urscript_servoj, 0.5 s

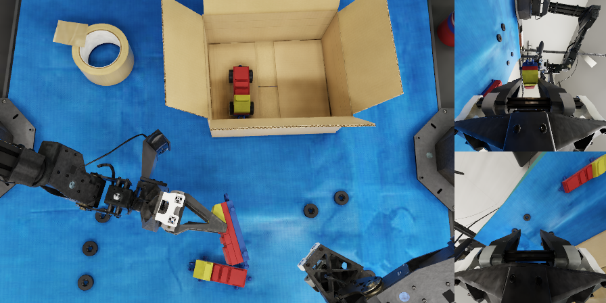R joints 38 8 16 0 66 -10, -230 -174 112, -1 1 -100, 67 74 0, 43. L joints -19 14 48 -7 -58 -89, -140 13 144, -23 -97 -8, 2 -9 100, 31. Camera -162 14 789, 21 -2 -98, 2 -100 2
servoj([0.6643, 0.1349, 0.2741, 0.0033, 1.1458, -0.1708]) # right
rq_move(59) # right
servoj([-0.3370, 0.2446, 0.8349, -0.1291, -1.0090, -1.5539]) # left
rq_move(115) # left

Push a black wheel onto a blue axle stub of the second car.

servoj([0.6898, 0.2962, 0.3967, 0.0084, 0.8933, -0.2534]) # right
rq_move(56) # right
rq_move(176) # left
